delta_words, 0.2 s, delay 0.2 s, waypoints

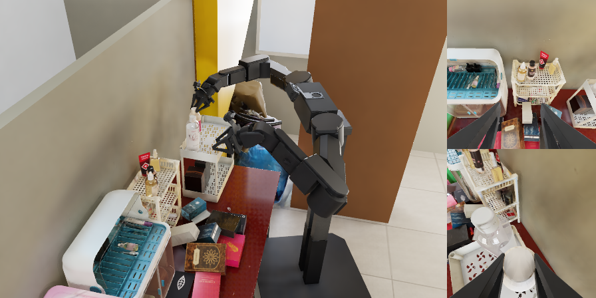R -142 986 1790, -57 58 -58, -71 0 70, 33. L -23 824 1237, -88 42 22, 24 0 97, 46. Camera 1459, 0 56 83, 100 0 0

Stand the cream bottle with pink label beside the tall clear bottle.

R right 13 down 8 near 1 tipleft 1 close 11 L away 1 cw 1 open 1
